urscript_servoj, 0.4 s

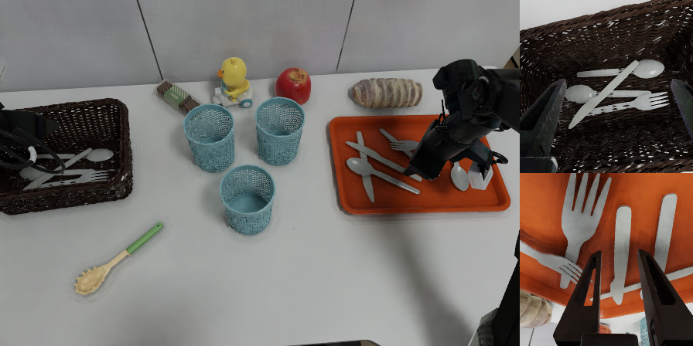R joints -3 125 -92 53 11 126, 379 -324 31, 14 17 -98, -78 63 0, 27. L joints 1 109 -96 41 -1 9, 428 336 174, 64 -1 -77, -11 -99 -7, 80. Camera 30 -2 661, 49 -4 -87, -8 -100 0
servoj([-0.0476, 2.1821, -1.6046, 0.9230, 0.1863, 2.2028]) # right
rq_move(181) # right
servoj([0.0221, 1.9022, -1.6753, 0.7069, -0.0094, 0.1491]) # left
rq_move(31) # left

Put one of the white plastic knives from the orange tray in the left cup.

servoj([-0.0394, 2.1924, -1.5310, 0.8454, 0.1860, 2.2091]) # right
rq_move(255) # right
servoj([0.0413, 2.2028, -2.0402, 1.0720, -0.0444, 0.6657]) # left
rq_move(164) # left
